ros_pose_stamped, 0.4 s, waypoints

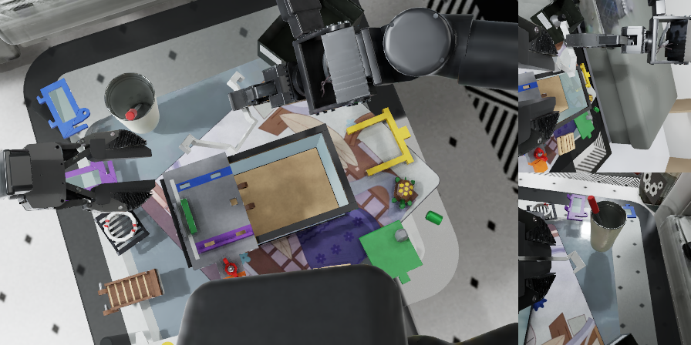R 441 -70 225, 28 46 -84, 7 -88 -46, 5. L 360 100 322, -12 -89 -45, -97 21 -15, 31. Camera 130 16 1174, 20 -7 -98, -33 -94 0
right_pose: {position: {x: 0.4409, y: -0.0695, z: 0.2249}, orientation: {x: -0.959, y: 0.002, z: -0.146, w: 0.241}}
right_gripper: {position: 0.0047}
left_pose: {position: {x: 0.3604, y: 0.0998, z: 0.3219}, orientation: {x: 0.504, y: -0.686, z: 0.378, w: 0.364}}
left_gripper: {position: 0.0314}

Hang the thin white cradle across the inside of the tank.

right_pose: {position: {x: 0.3930, y: -0.0452, z: 0.2476}, orientation: {x: -0.919, y: -0.097, z: -0.190, w: 0.331}}
right_gripper: {position: 0.0000}
left_pose: {position: {x: 0.3620, y: 0.1012, z: 0.3111}, orientation: {x: 0.524, y: -0.660, z: 0.347, w: 0.412}}
left_gripper: {position: 0.0383}
